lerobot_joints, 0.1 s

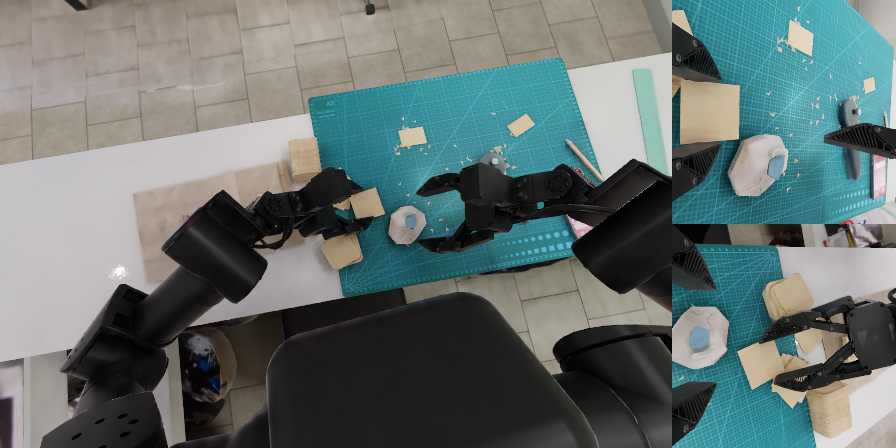R joints 22 -62 -17 -158 -26 61 55, 258 -154 96, 12 58 -80, 98 -22 -1, 84. L joints -21 34 -43 -140 12 69 -38, 313 -60 39, 12 -72 -68, -99 -16 -1, 58. Camera 159 20 719, 18 -3 -98, -17 -99 0
{"right_j1.pos": 21.5, "right_j2.pos": -61.8, "right_j3.pos": -16.7, "right_j4.pos": -158.0, "right_j5.pos": -26.2, "right_j6.pos": 60.9, "right_j7.pos": 54.7, "right_grip.pos": 81, "left_j1.pos": -21.0, "left_j2.pos": 33.9, "left_j3.pos": -43.3, "left_j4.pos": -139.8, "left_j5.pos": 11.8, "left_j6.pos": 69.1, "left_j7.pos": -38.4, "left_grip.pos": 57}

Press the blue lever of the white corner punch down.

{"right_j1.pos": 20.0, "right_j2.pos": -62.2, "right_j3.pos": -16.0, "right_j4.pos": -159.6, "right_j5.pos": -26.8, "right_j6.pos": 63.2, "right_j7.pos": 53.9, "right_grip.pos": 82, "left_j1.pos": -20.9, "left_j2.pos": 33.9, "left_j3.pos": -43.6, "left_j4.pos": -139.5, "left_j5.pos": 11.7, "left_j6.pos": 68.9, "left_j7.pos": -38.3, "left_grip.pos": 52}
